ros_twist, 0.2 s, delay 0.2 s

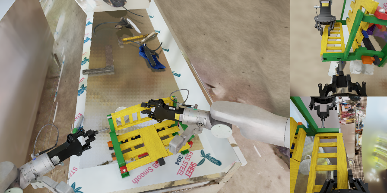R 531 8 187, 45 89 -11, 18 4 98, 23. L 480 212 133, 54 -84 -7, -20 -5 -98, 23. Camera 121 71 694, 68 -10 -73, -15 -99 0

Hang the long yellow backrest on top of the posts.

right_twist: {linear: {x: 0.000, y: -0.003, z: -0.008}, angular: {x: 0.00, y: 0.00, z: 0.00}}
right_gripper: {position: 0.000}
left_twist: {linear: {x: 0.000, y: 0.000, z: 0.000}, angular: {x: 0.00, y: 0.00, z: 0.00}}
left_gripper: {position: 0.000}
